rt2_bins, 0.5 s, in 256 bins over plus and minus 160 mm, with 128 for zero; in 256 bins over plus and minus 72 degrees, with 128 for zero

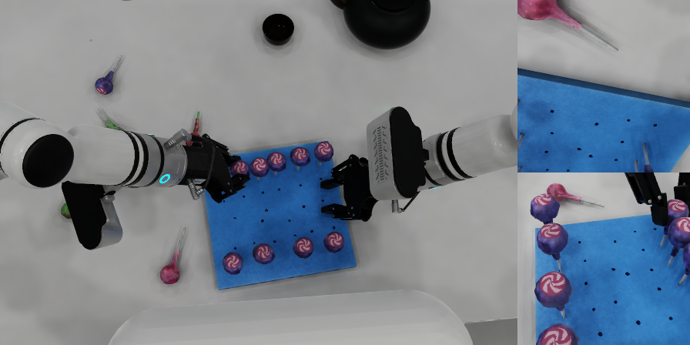R 317 -101 24, 6 58 -81, 100 -10 1, 31. L 352 28 67, 18 -55 -81, 95 32 -1, 22. Camera 103 20 774, 33 -3 -94, -8 -100 0

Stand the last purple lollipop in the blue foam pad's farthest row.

0 128 128 128 128 128 128 129 129 146 145 130 124 124 99
